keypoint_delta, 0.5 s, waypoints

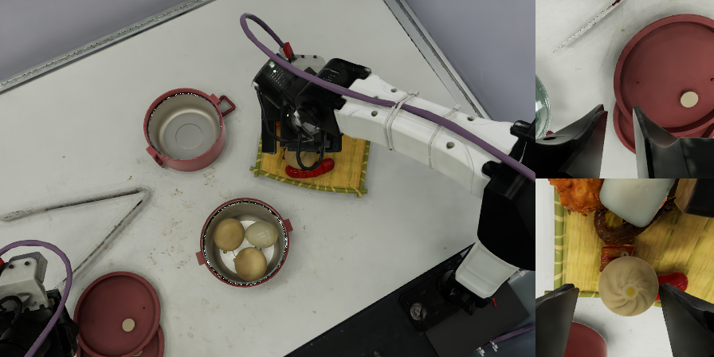R 61 710 260, -5 96 27, 100 4 2, 75. L -313 694 -52, -8 90 42, 98 -1 20, 24. Camera 775, 1 96 27, 100 -1 0

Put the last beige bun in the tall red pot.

R502514494527505499500495499 L500500500496500499505500500
